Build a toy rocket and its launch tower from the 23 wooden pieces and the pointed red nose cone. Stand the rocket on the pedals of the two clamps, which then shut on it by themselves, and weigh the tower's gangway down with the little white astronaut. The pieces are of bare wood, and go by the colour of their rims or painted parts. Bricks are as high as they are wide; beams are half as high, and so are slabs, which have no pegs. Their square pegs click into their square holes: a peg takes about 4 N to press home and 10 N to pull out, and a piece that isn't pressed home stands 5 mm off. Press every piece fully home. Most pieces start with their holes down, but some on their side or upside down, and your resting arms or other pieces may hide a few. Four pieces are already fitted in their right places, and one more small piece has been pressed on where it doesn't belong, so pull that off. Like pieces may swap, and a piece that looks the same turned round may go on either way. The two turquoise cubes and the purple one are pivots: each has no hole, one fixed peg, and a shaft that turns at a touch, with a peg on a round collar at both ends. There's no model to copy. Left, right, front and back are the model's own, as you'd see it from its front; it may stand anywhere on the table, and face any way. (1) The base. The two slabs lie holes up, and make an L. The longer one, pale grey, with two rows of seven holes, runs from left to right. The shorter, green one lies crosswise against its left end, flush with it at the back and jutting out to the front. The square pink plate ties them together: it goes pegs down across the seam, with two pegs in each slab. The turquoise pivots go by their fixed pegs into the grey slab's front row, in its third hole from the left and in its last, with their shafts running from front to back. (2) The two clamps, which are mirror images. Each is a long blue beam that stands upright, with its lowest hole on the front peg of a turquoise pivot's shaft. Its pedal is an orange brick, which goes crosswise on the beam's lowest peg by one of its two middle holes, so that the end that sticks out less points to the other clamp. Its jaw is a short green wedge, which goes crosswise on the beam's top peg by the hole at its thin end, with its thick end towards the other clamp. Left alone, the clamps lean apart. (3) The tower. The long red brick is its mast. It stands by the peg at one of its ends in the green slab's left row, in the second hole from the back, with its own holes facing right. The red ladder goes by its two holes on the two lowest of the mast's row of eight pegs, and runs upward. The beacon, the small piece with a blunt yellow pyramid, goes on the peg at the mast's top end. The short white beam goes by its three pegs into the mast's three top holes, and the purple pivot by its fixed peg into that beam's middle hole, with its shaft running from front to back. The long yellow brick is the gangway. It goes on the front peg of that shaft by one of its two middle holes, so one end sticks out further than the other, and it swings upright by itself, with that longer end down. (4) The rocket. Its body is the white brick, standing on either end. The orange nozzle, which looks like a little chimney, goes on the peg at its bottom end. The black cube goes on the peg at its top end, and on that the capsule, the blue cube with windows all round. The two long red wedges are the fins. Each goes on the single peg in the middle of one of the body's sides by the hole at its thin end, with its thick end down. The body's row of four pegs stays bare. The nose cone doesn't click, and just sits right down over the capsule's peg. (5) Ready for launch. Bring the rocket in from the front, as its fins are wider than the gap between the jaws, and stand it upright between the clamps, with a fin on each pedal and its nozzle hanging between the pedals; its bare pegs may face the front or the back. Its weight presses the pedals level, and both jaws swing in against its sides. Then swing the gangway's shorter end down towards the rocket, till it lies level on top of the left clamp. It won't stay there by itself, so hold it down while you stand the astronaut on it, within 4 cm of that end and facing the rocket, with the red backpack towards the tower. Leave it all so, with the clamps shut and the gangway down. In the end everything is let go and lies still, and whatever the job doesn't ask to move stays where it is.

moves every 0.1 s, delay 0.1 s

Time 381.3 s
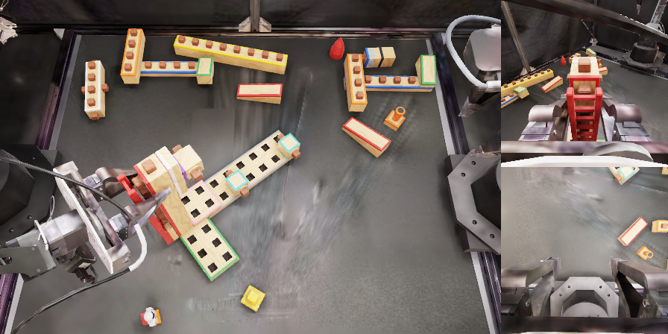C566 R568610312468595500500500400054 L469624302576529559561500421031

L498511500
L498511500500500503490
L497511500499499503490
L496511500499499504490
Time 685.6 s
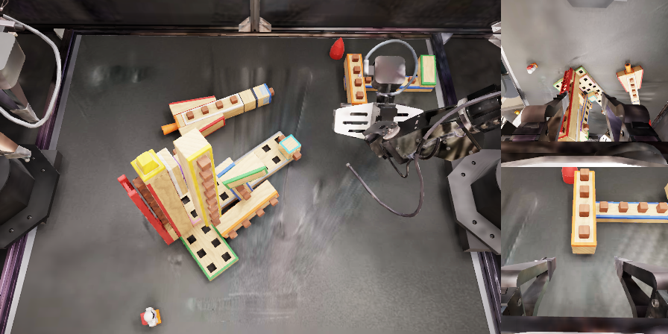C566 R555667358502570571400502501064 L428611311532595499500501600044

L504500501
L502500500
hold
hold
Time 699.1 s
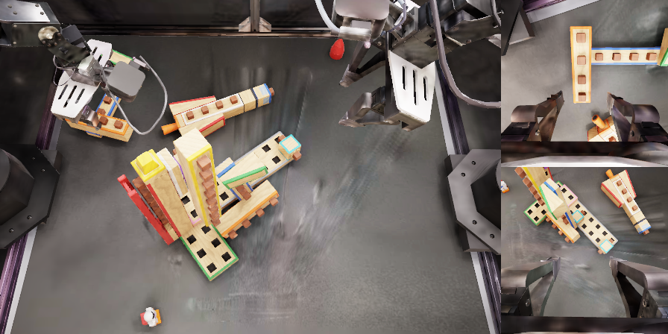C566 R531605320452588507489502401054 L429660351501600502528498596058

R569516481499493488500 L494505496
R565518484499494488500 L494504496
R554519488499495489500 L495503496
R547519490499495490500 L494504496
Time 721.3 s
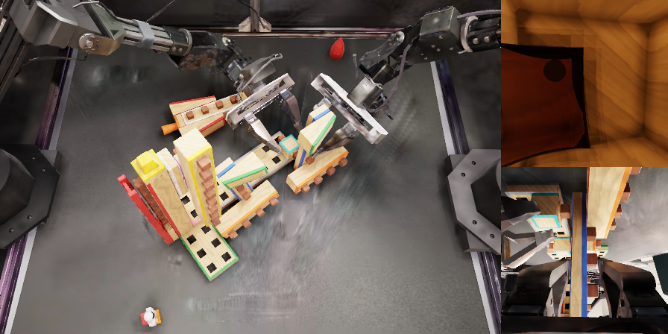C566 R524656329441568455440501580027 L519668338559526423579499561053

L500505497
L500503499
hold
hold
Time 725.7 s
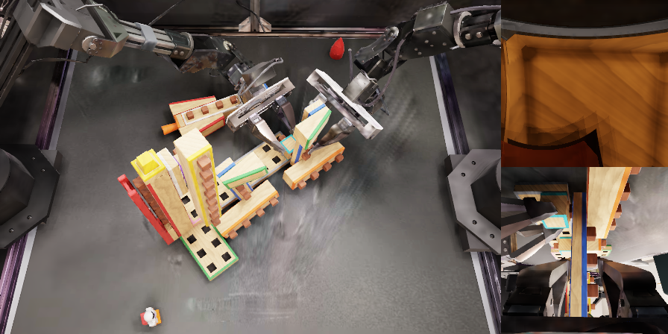C566 R522656331442568455439501580027 L519670337558526423580500560031

R496497510503502502490 L503499486500503499490
R495497512503502502490 L503499483499503500490
R495496514504502502490 L504499481499504499490
R495496514504502502490 L504499480499504499490
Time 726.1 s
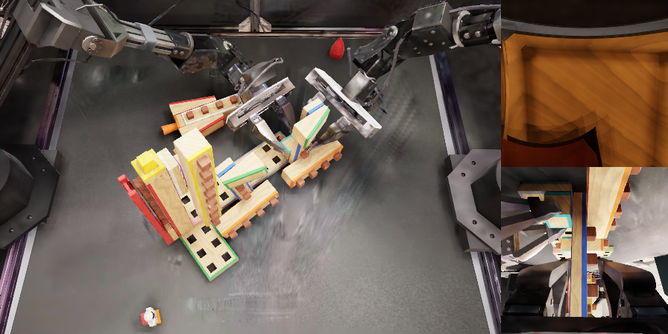C566 R522656332441568456439500580027 L519670337558526423580500560031

R494495516504503503490 L504498477499505499490
R494494518504503503490 L505498474499505499490
R493494519504503504490 L506497472499506499490
R493494520505504504490 L506498470499506499490
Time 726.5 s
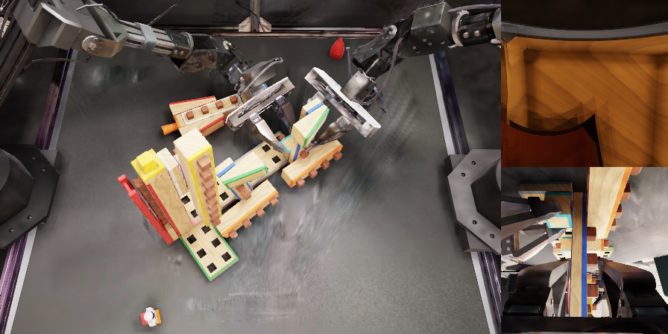C566 R522656332442568455439500579027 L519670338558526423580500560031

R493493522505505504490 L506498467499507499490
R493493522505505504490 L507497466499507499490
R492493524506505505490 L507497463499507499490
R491491527507505505490 L508497461499508499490
R491491527507506505490 L508496459499508499490
R500500500500500500490 L500500500500500500490
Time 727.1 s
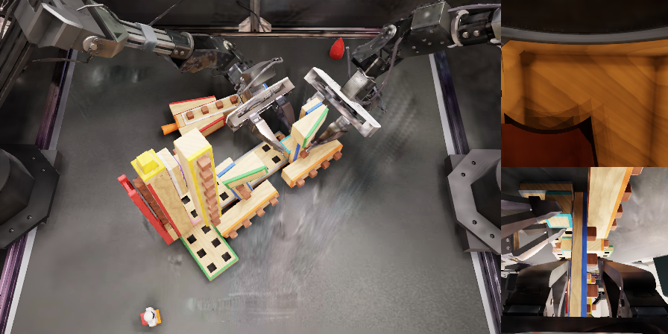C566 R522656332442568455439499579027 L519670338558526423580500560031

hold
R500499502 L501499496
R500499502 L501499496
R500499502 L500499498
R500499501
R500499500 L500500499
R501500499 L501499501
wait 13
R502501497500500499490 L500500502
R503501495 L500500504500498500490
R504502493499499499490 L499500507
R505502491 L498501509
R506502489498499498490 L498500511501497500490
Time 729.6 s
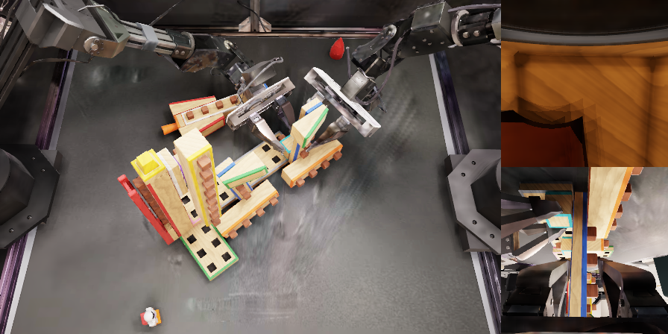C566 R522656332442568456439499579027 L519670338557525422580500559031

R507503488498498498490 L498500511501497500490
R506503488498498498490 L498501511
R506502489498498498490 L498501511
R506503489498498498490 L498501511
R506502490498498498490 L498501511
R506502489 L498501511
R506503489499498498490 L498501511
R505502490 L498501510
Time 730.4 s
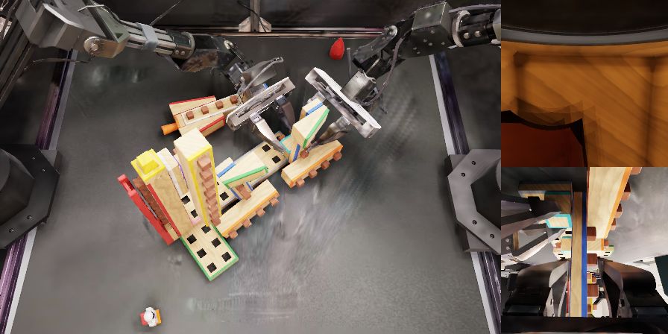C566 R522656332441568456440500580027 L519670337558525422580500559031

R500500500500500500490 L500500500500500500490
L500500500
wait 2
R501501499500500500524 L500499502500500500524
R501501499500500500524 L500500502500499500524
R501500499500500500519 L500501501500500500520
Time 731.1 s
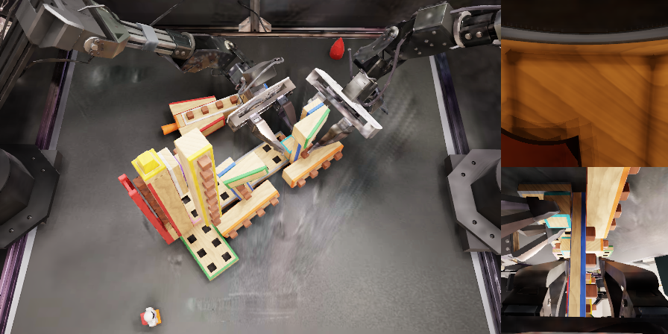C566 R523657332441568456440500580047 L520670339559525423580500561050

L500500497
L500500494
L500500494
L500500495
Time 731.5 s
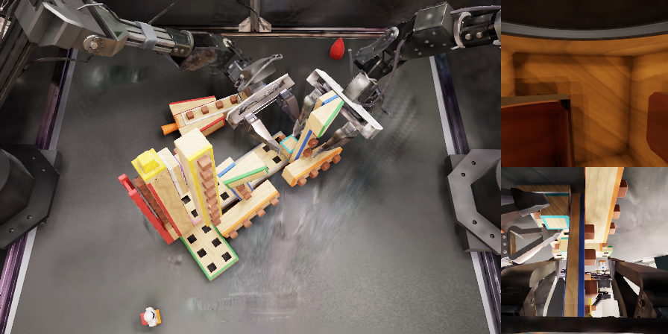C566 R523657332442568456440500580049 L519669339559525423579499561053

L500501496
L500501495
R506491505 L494496504
R513482512 L487490514
R523475526505496504500 L479473518500502503500
R530472539511493507500 L474457521500503505500
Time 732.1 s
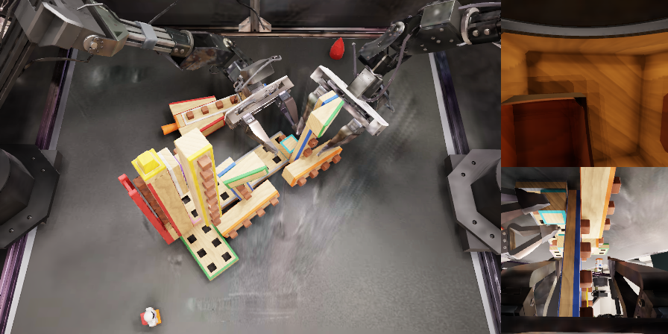C566 R525653332442568454438500578049 L517669339556526421581500558053

R530481547520487513500 L475439506501506507500
R526490550527481517500 L478431490501507509500
R524495549530479518500 L477429477503508511500
R524497549531479518500 L476431469503509512500
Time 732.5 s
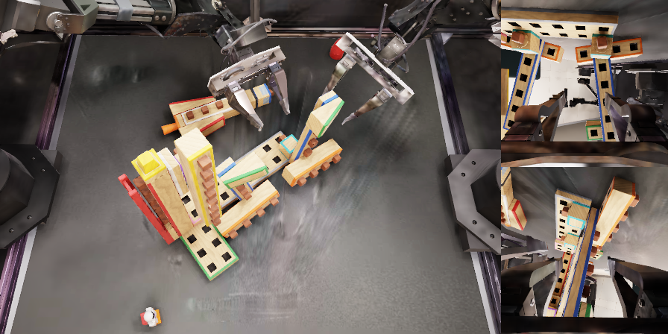C566 R536648346439568460426471561049 L509649341548531418584510553053

R527499547531479517500 L472433465505508513500
R529500547531478516500 L468436466506507514500
R531502545531478514500 L464439467508505515500
R533502543531478513500 L460442468508504515500
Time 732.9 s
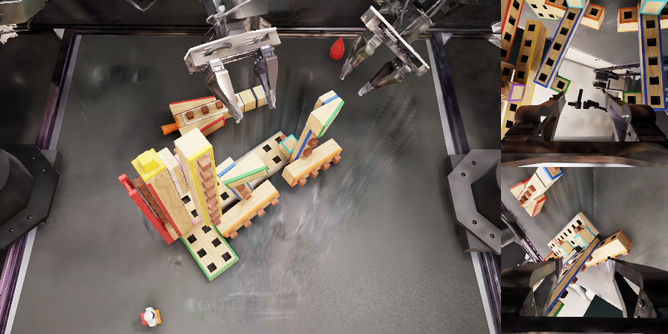C566 R547648362434568469426434513049 L498624328531545417586524545053

R529505541532478512500 L456445469509502515500
R525506541532478512500 L452449470510500515500
R514511541532479511500 L449452472512497515500
R506515542533479510500 L447455473513496515500
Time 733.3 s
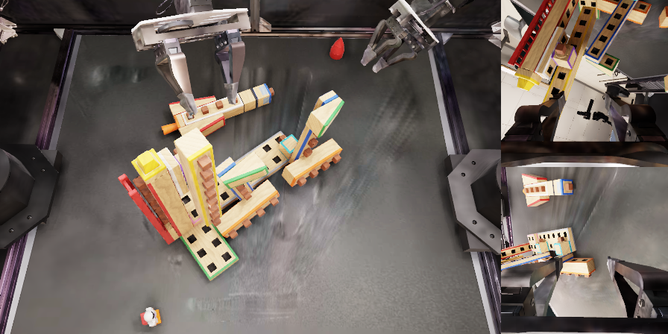C566 R555650372431569475438427470049 L484607319522559422581534548053

R501518543534478509500 L443461474514493516500
R499519543534478508500 L440467474515491516500
R501520544533479507500 L439485476518484517500
R502521544534479506500 L439501477520478518500
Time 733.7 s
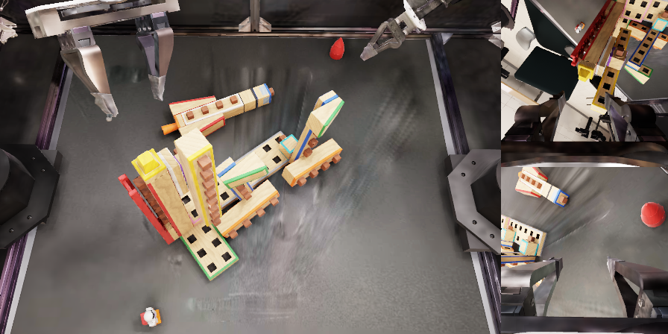C566 R555656384430569483463444426049 L464592309515576436568539563053

R503521542532480505500 L445522485522472515500
R503521539530481504500 L450534493524470512500
R504518534526485502500 L458540505523471506500
R505516531523488502500 L463540512523473502500
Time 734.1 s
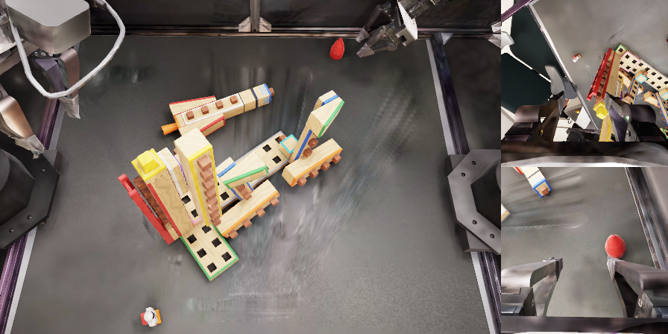C566 R556664397429570492493481402049 L441599303519593469531524592053

R504512526517491501500 L472536517519476498500
R504510521513493501500 L478532518517480496500
R504505515508497500500 L486526518513485495500
R503502511504500500500 L491521515510489496500
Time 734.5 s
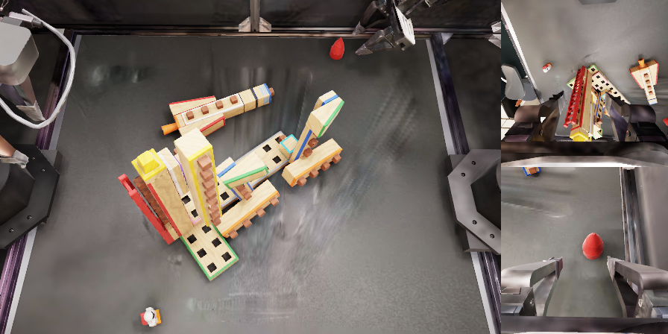C566 R556668402429570496504498400049 L431607307529595491508507599053

R503500509 L498515511506493498500
R503499508 L502511506504497500500
R503499508 L504508504502498501500
R503500508 L505507503502498502500
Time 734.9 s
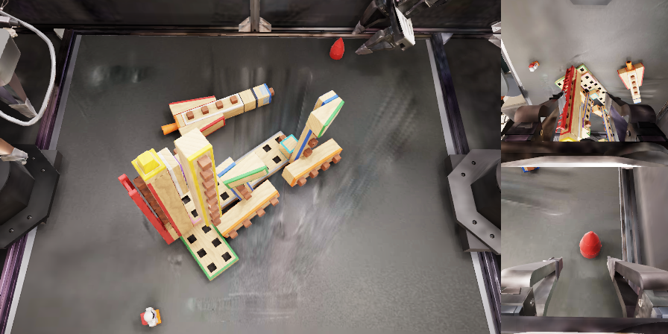C566 R556668403429570497504499400049 L429609310534594499501501600053

R502500506 L505507503502498503500
R501500504 L505508502502499503500
L504506501
L503504501
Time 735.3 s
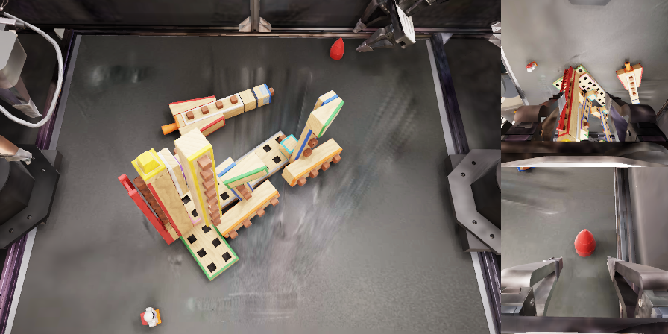C566 R557668404429570498503500400049 L429610311533595500500500600053

L501502501
hold
hold
hold
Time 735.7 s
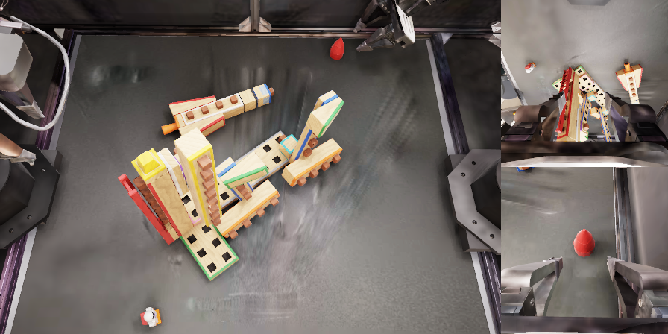C566 R557668404429570498503500400049 L430611311532595501500499600053

R494506500
R488512499
R488510498
R485509497
R485509496
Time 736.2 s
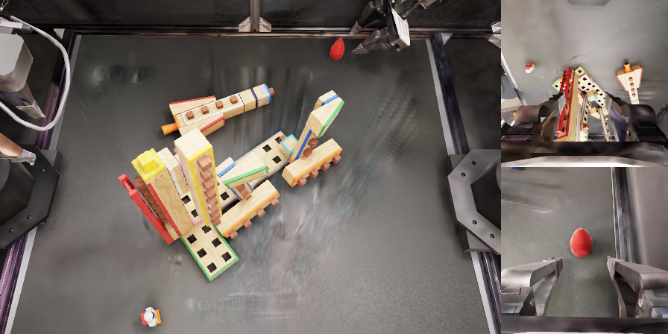C566 R555671405429570499502500400049 L430611311532595501500499600053

R486510496
R487508496
R489506496
R490504497
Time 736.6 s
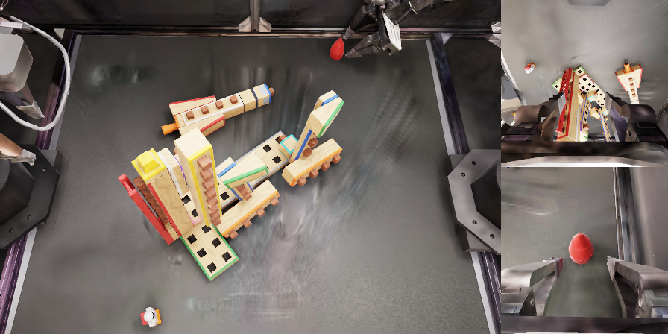C566 R552675405429570499502500400049 L430611311532595501500499600053

R490505496
R490506497
R489505496
R491503497
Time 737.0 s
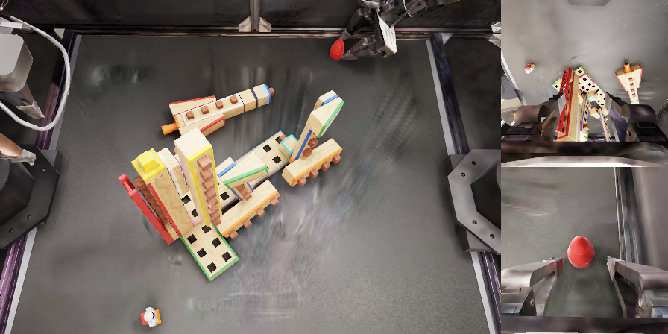C566 R550677405429570499502500400049 L430611311532595501500499600053

R493501496
R495500496
R495499496
R496500496
R496500496
R497500497
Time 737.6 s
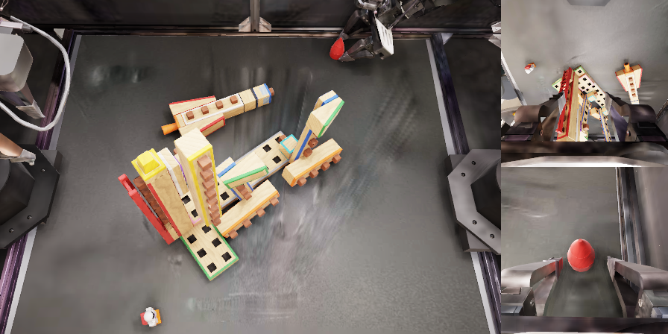C566 R549677405429570499502500400049 L430611311531595501500499600053

R497500497
R499500499
hold
hold
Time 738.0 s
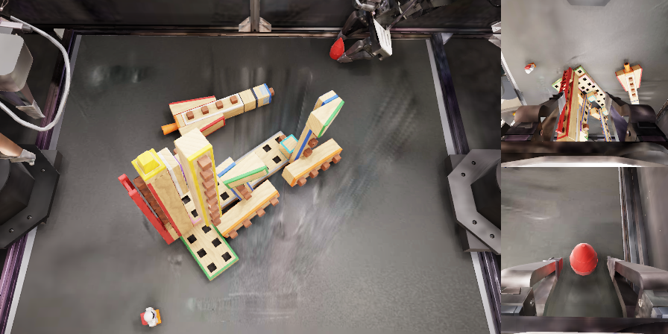C566 R548677404429570498503500400049 L430611311531595501500499600053

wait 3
R501499500500500501460
R500500499499500500460
R500499500500500500466
R501500501500501500472
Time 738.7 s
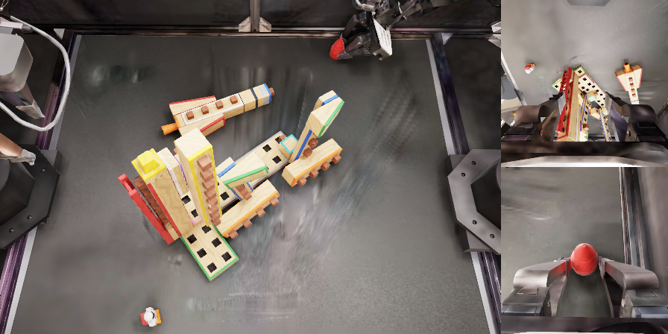C566 R548677404429570498503500400030 L430611311531595501500499600053

R500499501500500500472
R500499500500500500472
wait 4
R497489501
R494478500
R479467499
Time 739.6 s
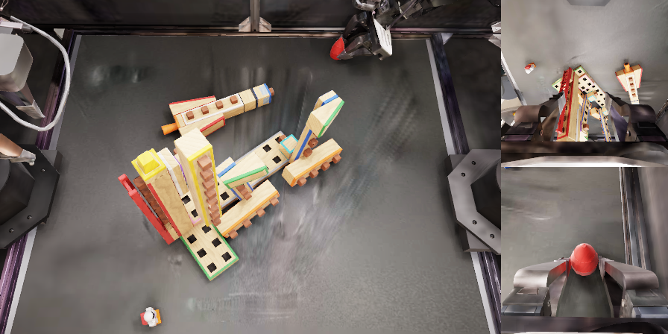C566 R548677404429571497502498400030 L430611311531595501500499600053

R463460498502498499490
R444466492502497498490
R432473488503497498490
R427479482504498500490
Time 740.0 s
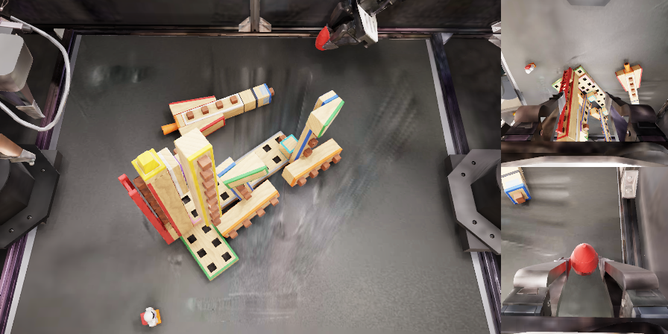C566 R535667402431572496502496400030 L430611311531595501500499600053

R427481480504499501490
R429484477
R431487474502499501490
R430492475501499502490
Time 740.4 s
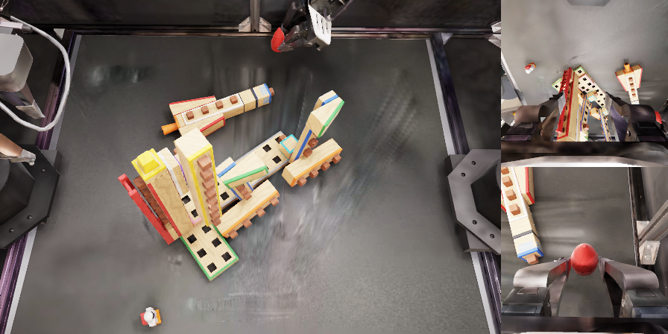C566 R510661395431572497503498400030 L430611311531595501500499600053

R429496477
R433507485502500502490
R438516491
R452523497
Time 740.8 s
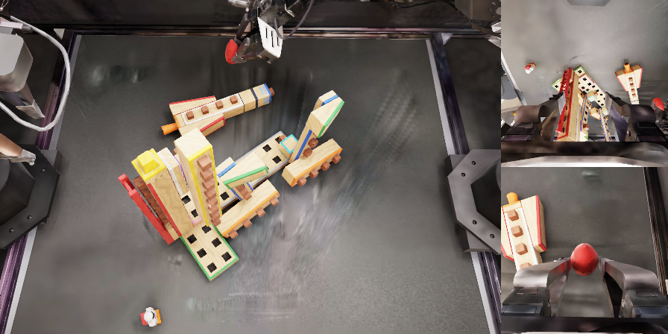C566 R487662387430571496503498400030 L430611311531595501500499600053

R464528500
R477525501
R484521501
R490509501
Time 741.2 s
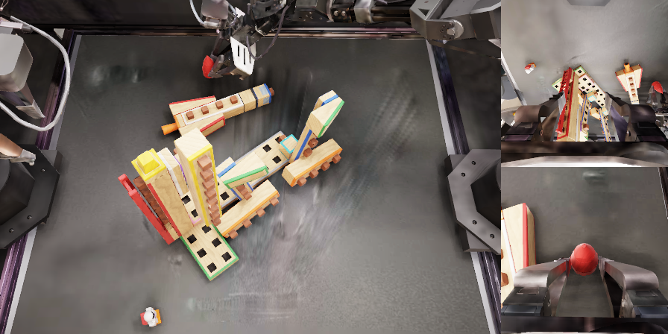C566 R476672386430572497503498400030 L430611311531595501500499600053

R494502501
R495496500
R495495501
R496496501
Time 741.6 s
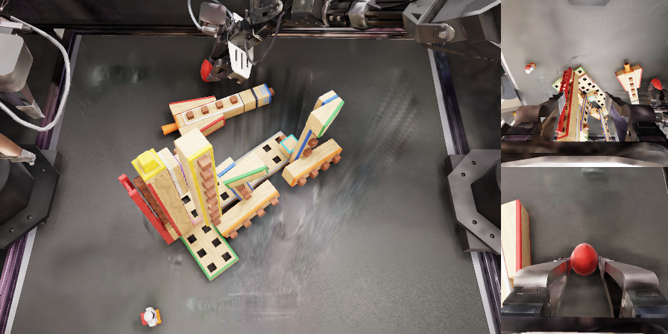C566 R475674386430572497502498400030 L430611311531595501500499600053

R496496501
R496497500
R498498500
hold
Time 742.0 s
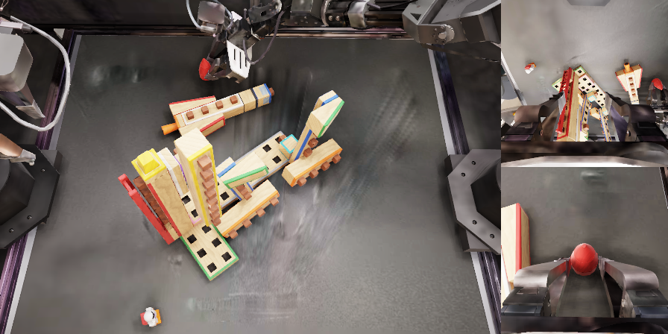C566 R474673386430571498503500400030 L430611311531595501500499600053

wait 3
R500502500
R499504501
R499506500499500501490
R500507501
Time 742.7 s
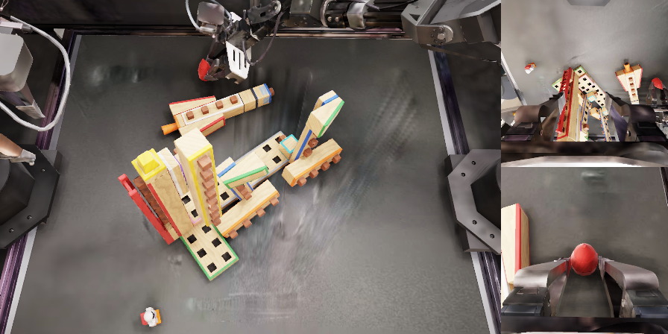C566 R473674386429571498503500400030 L430611311531595501500499600053

R501507501
R502507501
R502508502
R503509502
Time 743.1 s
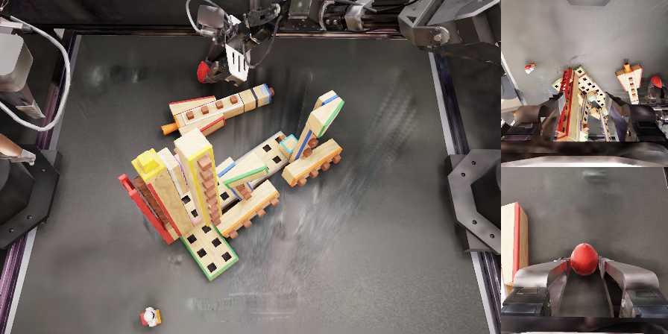C566 R473676386429570497504500400030 L430611311531595501500499600053

R503510501
R503509502
R503507502
R503506501
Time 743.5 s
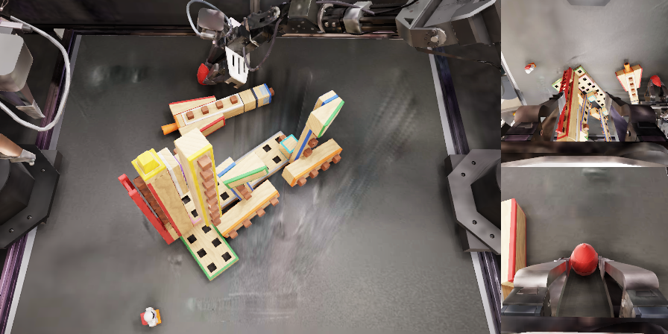C566 R473677386428570497504500400030 L430611311531595501500499600053

R504506501
R505507502
R504506501
R504506501
R503506500
R500500500500500500490
R500500500
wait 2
R501500501500500500520
R501499501500500500520
R500499500500500500516
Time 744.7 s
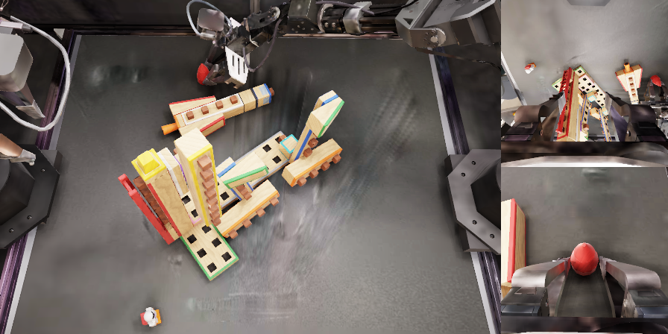C566 R473678386428569497504500400039 L430611311532595501500499600053

R500498500
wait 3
R500498501
R500498501
R508489501
R515479501
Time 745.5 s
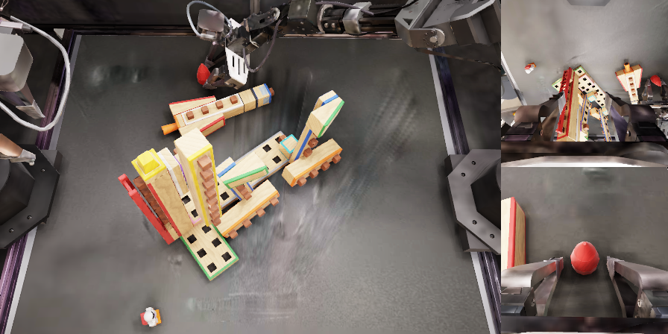C566 R473678386428570497504499400048 L430611311532595501500499600053

R520456501
R523438502501499502500
R510434482501489496500
R498440462500479489500
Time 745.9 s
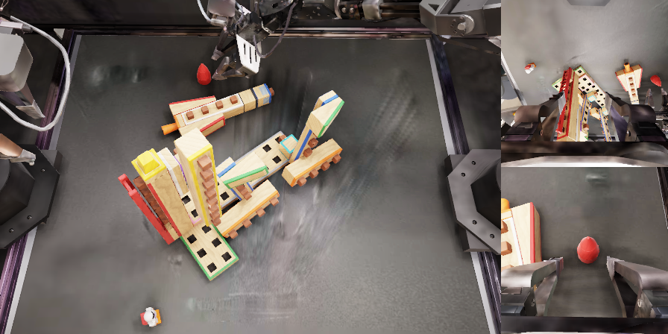C566 R479666385430571495506498400048 L430611311532595501500499600053

R493460448503473480500
R495477441506470473500
R504499453511477468500
R513516468514484465500
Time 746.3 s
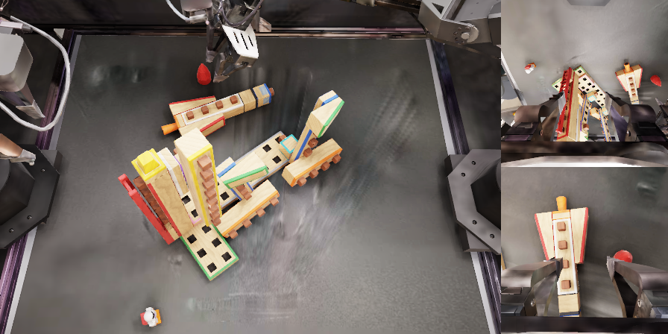C566 R480655367460589479536494407048 L430611311532595501500499600053

R517522488516493470500
R516522499517497475500
R511519504515500482500
R507515505513501487500
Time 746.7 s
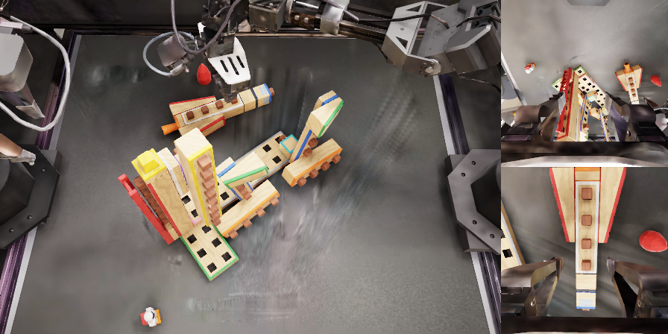C566 R486662364491599492540497408048 L430611311532595501500499600053

R503508501507500493500
R499503500504499498500
R497499499
R497499499
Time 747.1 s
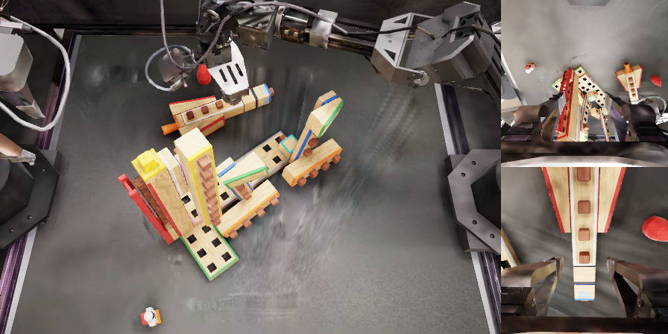C566 R488665366500600500539500408048 L430611311532595501500499600053

R497499498
R497499497
R497499497
R498499497
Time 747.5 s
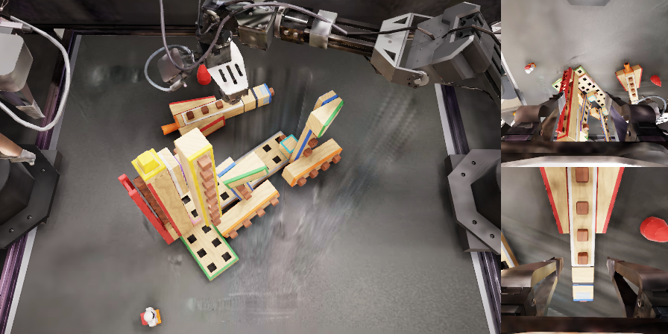C566 R488665366500600501539501408048 L430611311532595501500499600053

hold
hold
hold
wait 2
R499509501500500500516
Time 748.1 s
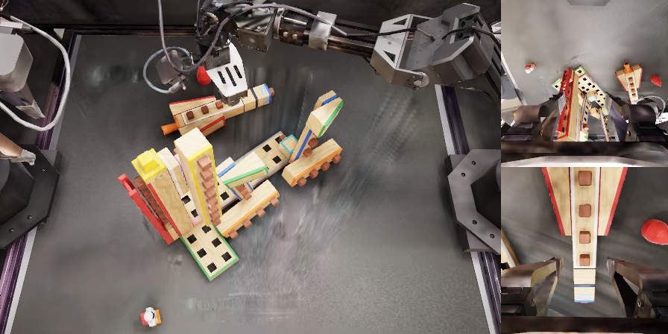C566 R487665365499600501540501408048 L430611311532595501500499600053

R499518501499501500516
R500517501499501499509
R503521500
R503521501
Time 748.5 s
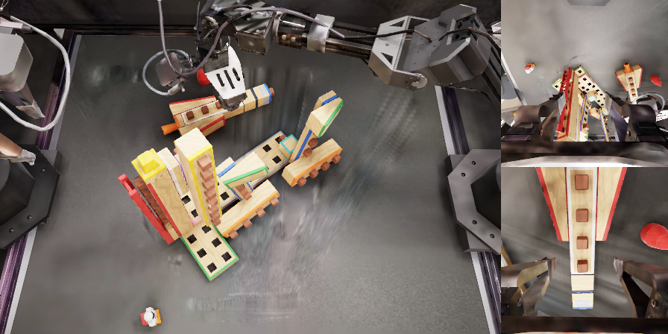C566 R486668365498600502539502408064 L430611311532595501500499600053

R503522501
R504520501
R504517500
R504515500
